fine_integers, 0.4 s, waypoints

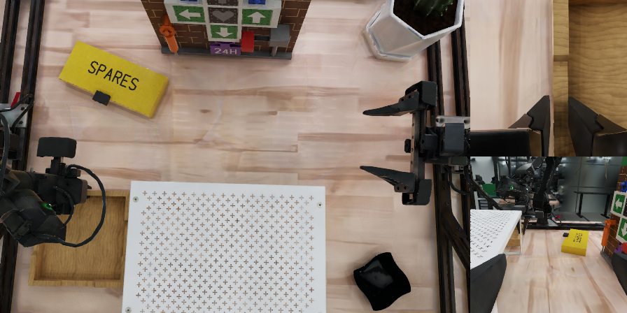R -6 -218 193, 5 100 -1, 100 -5 6, 80. L -95 283 34, 0 -33 -94, -100 0 0, 10. Camera -116 -12 742, 14 0 -99, 3 -100 0
-621,-21799,19259,-12317,-12363,-12861,7980,-9521,28301,3395,20407,-20396,3492,1002

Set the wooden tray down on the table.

-621,-21799,19259,-12318,-12374,-12856,7980,-9488,28286,2461,20466,-20469,3501,3164
